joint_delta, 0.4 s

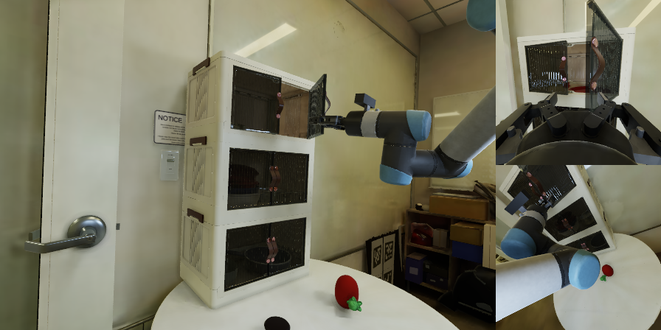R joints -210 -68 109 -230 -49 6, 691 -64 613, 98 18 11, 18 -98 0, 85. Camera 148 578 471, 83 -56 -1, -56 -83 4

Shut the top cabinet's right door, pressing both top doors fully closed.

R658586319683257441499
